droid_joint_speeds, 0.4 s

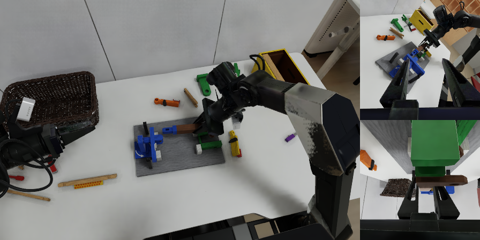R joints 25 123 -90 38 34 127, 346 -73 78, 6 60 -80, -99 11 0, 20. L joints 5 98 -60 4 -72 -2, 329 199 225, 32 -93 -18, -70 -36 62, 50. Camera 43 44 671, 49 -11 -86, -22 -98 0

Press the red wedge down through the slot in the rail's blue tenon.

[0.05, 0.04, -0.08, 0.00, -0.01, 0.04, 0.91, 0.00, 0.00, 0.00, 0.00, 0.00, 0.00, 0.45]
